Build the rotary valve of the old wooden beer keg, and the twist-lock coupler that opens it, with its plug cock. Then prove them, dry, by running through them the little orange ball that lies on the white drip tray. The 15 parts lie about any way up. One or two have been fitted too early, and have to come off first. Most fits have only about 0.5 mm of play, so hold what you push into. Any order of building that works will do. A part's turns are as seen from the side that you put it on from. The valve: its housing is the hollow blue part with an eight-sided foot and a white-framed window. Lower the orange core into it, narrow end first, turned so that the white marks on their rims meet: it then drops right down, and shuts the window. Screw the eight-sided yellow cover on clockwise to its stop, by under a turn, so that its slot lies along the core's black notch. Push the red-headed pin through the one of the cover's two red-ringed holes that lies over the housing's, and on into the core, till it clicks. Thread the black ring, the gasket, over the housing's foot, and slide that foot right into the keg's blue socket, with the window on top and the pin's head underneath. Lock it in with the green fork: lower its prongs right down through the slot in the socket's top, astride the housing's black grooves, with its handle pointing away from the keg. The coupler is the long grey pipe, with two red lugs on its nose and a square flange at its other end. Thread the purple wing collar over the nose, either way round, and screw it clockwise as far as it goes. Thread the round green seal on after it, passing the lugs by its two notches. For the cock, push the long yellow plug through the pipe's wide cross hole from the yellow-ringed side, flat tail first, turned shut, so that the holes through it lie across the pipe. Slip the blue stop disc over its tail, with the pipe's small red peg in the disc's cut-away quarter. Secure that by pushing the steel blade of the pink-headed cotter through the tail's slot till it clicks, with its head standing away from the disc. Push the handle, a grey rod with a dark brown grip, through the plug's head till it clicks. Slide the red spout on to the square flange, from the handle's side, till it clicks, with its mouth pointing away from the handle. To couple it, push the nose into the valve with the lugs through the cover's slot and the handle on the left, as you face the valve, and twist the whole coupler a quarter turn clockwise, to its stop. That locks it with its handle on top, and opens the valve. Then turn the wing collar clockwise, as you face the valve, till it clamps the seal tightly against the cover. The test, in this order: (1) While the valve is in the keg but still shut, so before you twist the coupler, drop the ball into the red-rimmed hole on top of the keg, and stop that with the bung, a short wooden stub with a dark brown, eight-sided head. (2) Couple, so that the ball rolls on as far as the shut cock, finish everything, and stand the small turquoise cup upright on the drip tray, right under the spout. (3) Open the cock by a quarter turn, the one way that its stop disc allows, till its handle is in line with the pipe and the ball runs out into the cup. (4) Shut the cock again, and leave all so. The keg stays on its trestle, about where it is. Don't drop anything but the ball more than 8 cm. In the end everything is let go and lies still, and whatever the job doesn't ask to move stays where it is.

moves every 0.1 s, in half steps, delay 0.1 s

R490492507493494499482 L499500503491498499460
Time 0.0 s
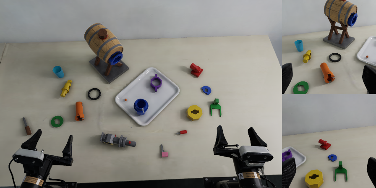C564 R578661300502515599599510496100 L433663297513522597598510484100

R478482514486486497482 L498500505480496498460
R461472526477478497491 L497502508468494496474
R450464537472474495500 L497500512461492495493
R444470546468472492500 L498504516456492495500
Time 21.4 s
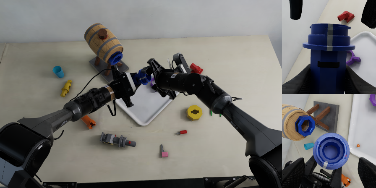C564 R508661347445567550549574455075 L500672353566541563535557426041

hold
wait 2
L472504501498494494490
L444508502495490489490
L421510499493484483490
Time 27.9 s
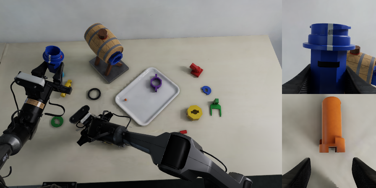C564 R453707313471591531570498571058 L433637350525492597594524478041

R490510517
R489510516
R489510516
R489510516
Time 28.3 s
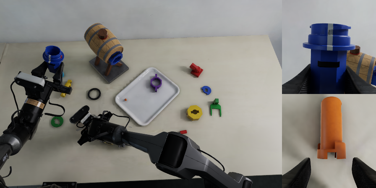C564 R452710315471590532570497572058 L433637350525492597594524478041

R491506515
R492500512
R494496511
R494494511
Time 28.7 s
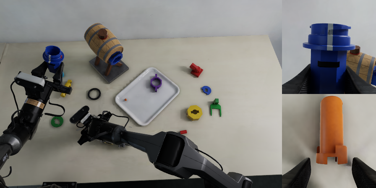C564 R451712315471590532570497572058 L433637350525492597594524478041

R495494509
R495494509
R497496508
R498496505
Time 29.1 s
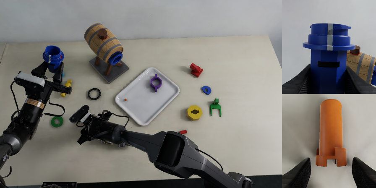C564 R451711316470590532570498572058 L433637350525492597594524478041

R499498503
hold
hold
hold
R500498500500500500467
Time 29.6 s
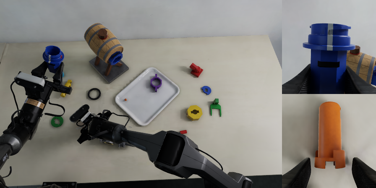C564 R451711317469590532570498571058 L433637350525492597594524478041

R500498500500500500467
R500500500500500500481
R500498500500500500488
R500498500500500500488
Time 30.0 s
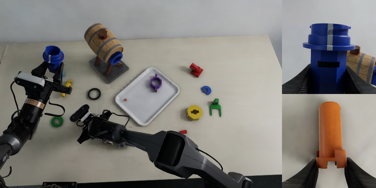C564 R451711317469589532570498571038 L433637350525492597594524478041

R500500500500500500488
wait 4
R500480500
R500462500
R514440512507498497490
R528422520513496494490
R530428524513494494490
R540436533516492491490
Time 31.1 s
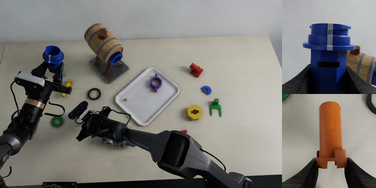C564 R452702319469588536569495573038 L433637350525492597594524478041

R550444540519492488490
R558444543522490486490
R542460532518494490490
R538456534520492491490
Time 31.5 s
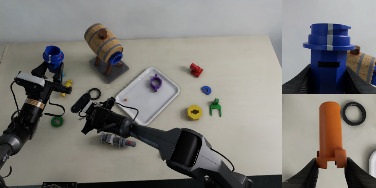C564 R458694324471586542565485575038 L433637350525492597594524478041

R540450537522490490490
R542440543525486492490
R541432550529484492490
R538430553530482494490
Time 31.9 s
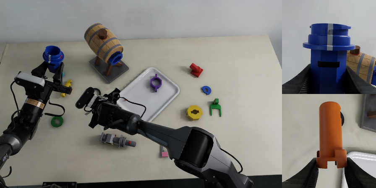C564 R464687331473582550560474575038 L433637350525492597594524478041

R533438547527484493490
R531438546529482492490
R531434546532480493490
R525446537525482493490
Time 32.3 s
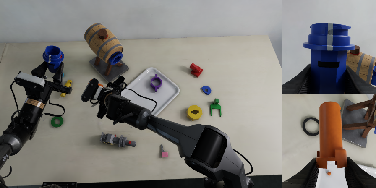C564 R470675340470573561550457575038 L433637350525492597594524478041

R524440540528480494490
R525436542531478491490
R518450531525482493490
R516446532527482493490
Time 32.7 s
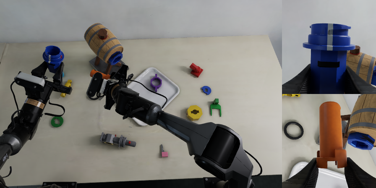C564 R475666348466564569540444572038 L433637350525492597594524478041

R516442532531478491490
R516440532533476490490
R516440532533476490490
R510450524525480492490
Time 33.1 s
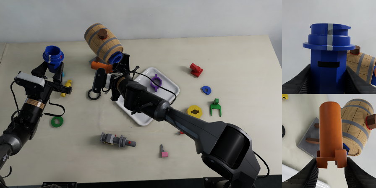C564 R477658354461554574528430566038 L433637350525492597594524478041

R507460517521484493490
R505468511517486495490
R504470509515486495490
R504472509515486495490
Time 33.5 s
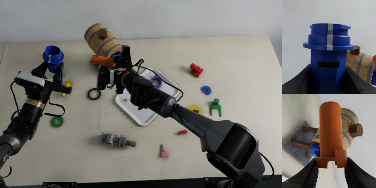C564 R479652358456547576519422560038 L433637350525492597594524478041

R504472509515488495490
R503472507515488495490 L513520486491504504490
R503472507515488494490 L529542470484508509490
R504474505515488494490 L546560469477514517490
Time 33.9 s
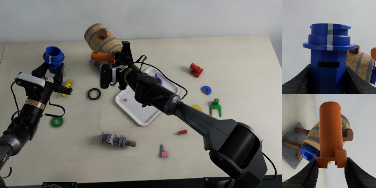C564 R479648360452542577513417554038 L433638348526494596594524476041

R504474505513488494490 L555570476474518520490
R501478502512492497490 L552560484477516518490
R502478504514490496490 L550554494481518517490
R502474504514488496490 L550552500481518517490
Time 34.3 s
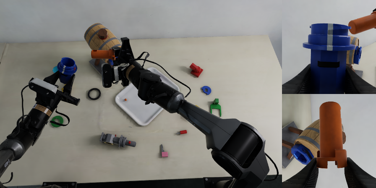C564 R479645362449538577506412548038 L441648345534509594589529465041

R502470506517484495490 L547548508483518516490
R505466507521482493490 L543540514485516515490
R502462506526480489490 L540532522488516514490
R502460506528478488490 L540530526490514513490
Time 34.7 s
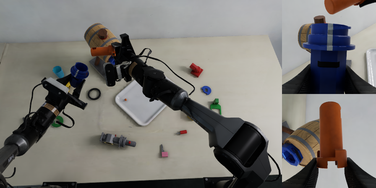C564 R480642363445534576499408540038 L448655345541519589584532455041

R500460504531476487490 L538528534490514513490
R499458503533474486490 L538526538492514512490
R497458499535472485490 L525516528495510509490
R497456499537472484490 L515510515498504505490
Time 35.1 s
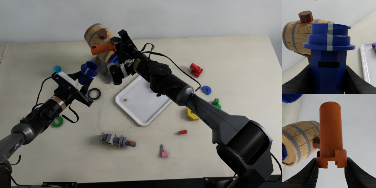C564 R480636365436527572484404522038 L454659350547526584577534446041

R498456496538472486490 L508504508
R498458494536474489490 L505502507
R497460493536474489490 L501502506
R496464491536474487490 L501502506
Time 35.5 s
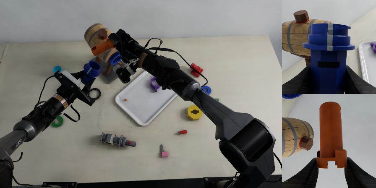C564 R480632366428521566473404501038 L456660351548527583576535445041

R496468491534474488490 L501500506
R495474489535472485490
R495482489535472485490
R493490490534472483490
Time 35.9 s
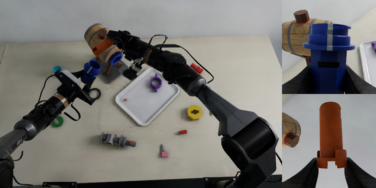C564 R480626365419514557466410473038 L456660351548528584576535445041

R493496490534474483490
R493498490534474483490
R492500491535476485490
R492502492535476485490
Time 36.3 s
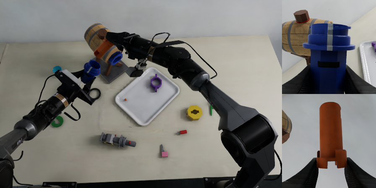C564 R479625364412512546463422450038 L456660352548528584576535445041

R491504493538476486490
R489506494538478486490
R482514495532482488490
R478520494526486491490
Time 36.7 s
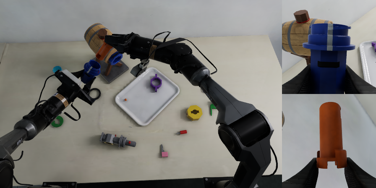C564 R478625363408511538465436432038 L456660352548528584576535445041

R484516498515492495490
R485516496506496499490
R484512494
R482512493
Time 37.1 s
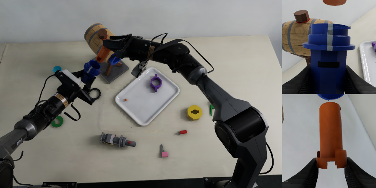C564 R476628362407512534466447422038 L456660352548528584576535445041

R482518493
R482522493
R484522494
R486520497
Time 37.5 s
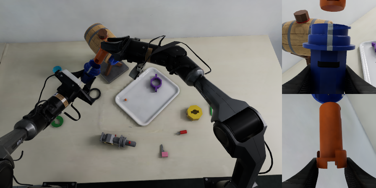C564 R473630361406511532467448421038 L456660352548528584576535445041

R491516499494502502490
R495512504494502502490
R497510503494504502490
R497508503494504502490
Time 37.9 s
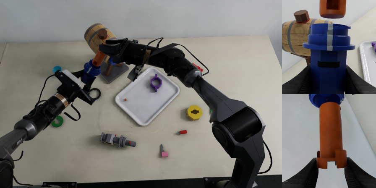C564 R472631360406511532468448421038 L456660352548528584576535445041

R497508503494502502490
R497506503494502502490
R496506502
R496504502
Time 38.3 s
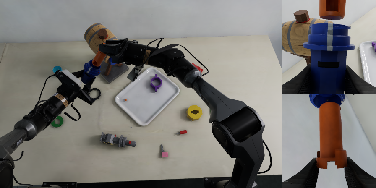C564 R472631360406510532467447422038 L456660352548528584576535445041

R498504501
hold
hold
hold
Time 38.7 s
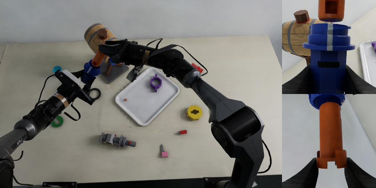C564 R472632360406510533467446422038 L456660352548528584576535445041

hold
R502504504
R501508508499500503490
R503512512
R505512511500500504490
R505504507
R505498502
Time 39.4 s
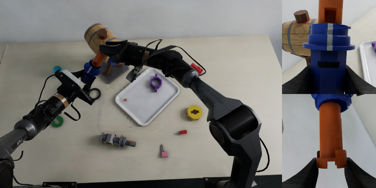C564 R472635362406510533467444424038 L456660352548528584576535445041

R504494498
R504496498
R504496498
R504496498
